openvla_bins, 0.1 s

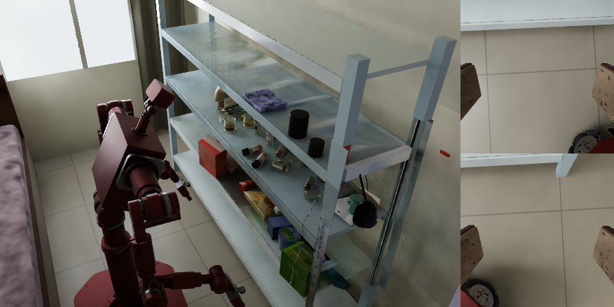R 43 679 1860, 36 68 64, 39 51 -77, 74. L -260 252 2473, 39 66 64, 40 50 -77, 74. Base. Camera 1245, 0 -83 -56

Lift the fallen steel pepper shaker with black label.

128 128 127 128 128 128 255 130 126 126 128 129 127 251 128 128 128
